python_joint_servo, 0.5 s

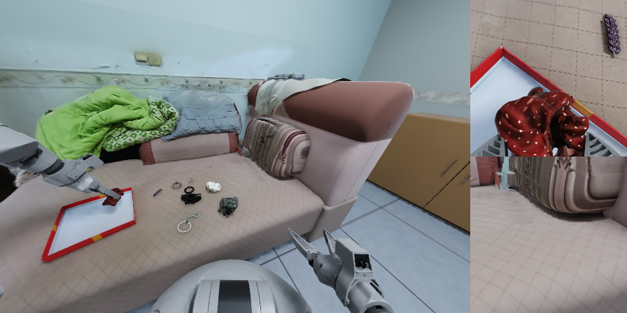R joints -127 2 8 -162 5 -17 5, 335 -263 126, 93 -1 -38, 0 -100 1, 119. L joints 21 88 26 -82 -45 58 -48, 513 584 102, 41 -11 -91, -27 -96 -1, 57. Base. Camera 35 22 592, 88 -2 -48, 0 -100 4
right.servo_j([-2.216, 0.039, 0.147, -2.826, 0.088, -0.298, 0.085])
right.gripper.move(0.119)
left.servo_j([0.363, 1.543, 0.459, -1.432, -0.789, 1.016, -0.844])
left.gripper.move(0.057)
base.move(0.000, 0.000, 0.000)

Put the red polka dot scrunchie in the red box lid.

left.servo_j([0.275, 1.461, 0.530, -0.993, -0.430, 0.697, -1.194])
left.gripper.move(0.016)
